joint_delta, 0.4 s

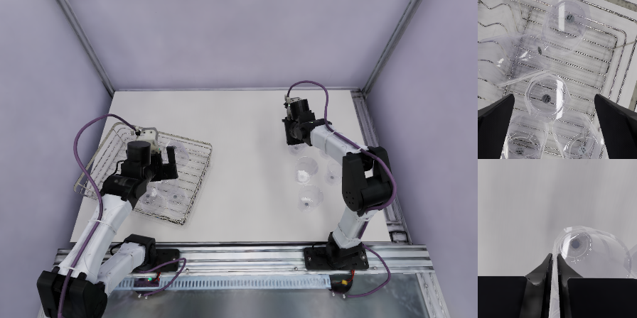R joints 16 102 70 -21 5 5, 421 -191 93, 61 9 -79, 16 -99 1, 6. L joints -12 51 42 -32 -7 -11, 264 262 166, 76 -4 -65, 1 -100 6, 89. Camera -177 5 960, 51 0 -86, -1 -100 -1

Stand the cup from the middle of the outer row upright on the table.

R498494507471518490494 L514515501494494507501
